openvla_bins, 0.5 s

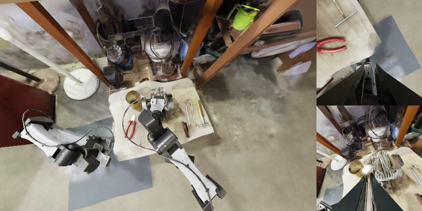R -32 -8 573, -15 -65 75, 97 4 23, 8. L -330 297 687, 25 35 90, -37 90 -24, 26. Camera 877, 0 -26 -97

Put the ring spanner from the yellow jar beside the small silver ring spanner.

172 148 148 80 135 148 0 128 128 128 128 128 128 65
